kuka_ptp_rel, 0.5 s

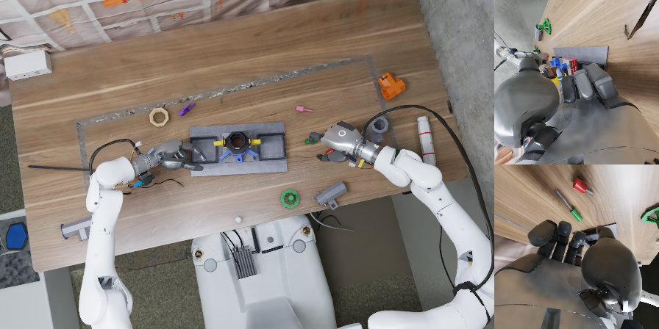R joints -44 -76 -34 -95 -17 28 8, 504 -250 86, 3 33 -94, -97 -22 -11, 32, tips -50 -138 239, -48 -180 239, -11 -127 172, 11 -127 167, 23 -134 139. L joints 19 41 41 -67 -22 4 -58, 524 115 124, -63 -69 -36, 66 -25 -71, 36, tips -74 142 220, -73 189 222, -32 148 127, -13 151 125, 2 166 111. Camera 290 20 1384, 16 -3 -99, -21 -98 0

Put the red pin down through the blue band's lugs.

R: PTP_REL {A1 0.83, A2 -0.74, A3 1.99, A4 -2.72, A5 -10.04, A6 -1.01, A7 6.73}
R: GRIP(34.1)
L: GRIP(37.2)
